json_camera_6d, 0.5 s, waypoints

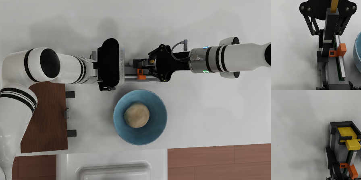R 30 -67 778, -77 0 63, 1 100 1, 13. L -58 -43 816, 34 -1 94, 1 100 0, 44. Camera 854, 22 1 -98
{"right": {"position": [0.030, -0.067, 0.778], "rotation": [0.632, -0.012, 0.775, 0.007, 1.000, 0.009], "gripper": 0.013}, "left": {"position": [-0.058, -0.043, 0.816], "rotation": [0.939, -0.007, -0.345, 0.009, 1.000, 0.004], "gripper": 0.044}}

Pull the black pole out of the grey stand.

{"right": {"position": [0.044, -0.067, 0.729], "rotation": [0.641, -0.031, 0.767, 0.018, 1.000, 0.026], "gripper": 0.000}, "left": {"position": [-0.058, -0.043, 0.816], "rotation": [0.938, -0.007, -0.345, 0.009, 1.000, 0.004], "gripper": 0.000}}
